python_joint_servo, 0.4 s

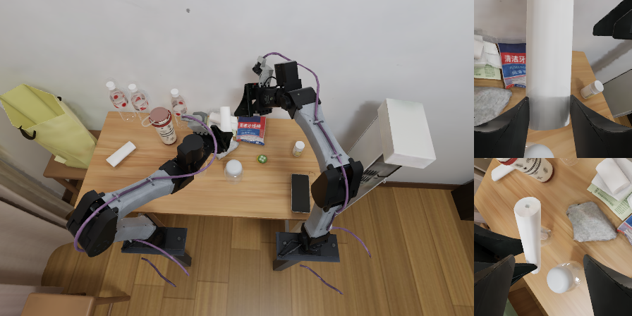R joints 20 102 105 -45 -38 10, 381 -23 287, 35 78 -52, 58 -62 -53, 71. L joints -40 69 38 22 -15 -33, 325 39 226, 90 -42 -14, -30 -81 50, 40. Camera -171 -13 977, 47 1 -88, 4 -100 1
right.servo_j([0.351, 1.777, 1.832, -0.779, -0.660, 0.177])
right.gripper.move(0.071)
left.servo_j([-0.698, 1.209, 0.671, 0.393, -0.258, -0.573])
left.gripper.move(0.040)

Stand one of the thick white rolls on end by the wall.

right.servo_j([0.367, 1.783, 1.873, -0.788, -0.670, 0.192])
left.servo_j([-0.638, 1.298, 0.554, 0.737, -0.103, -0.351])
left.gripper.move(0.000)
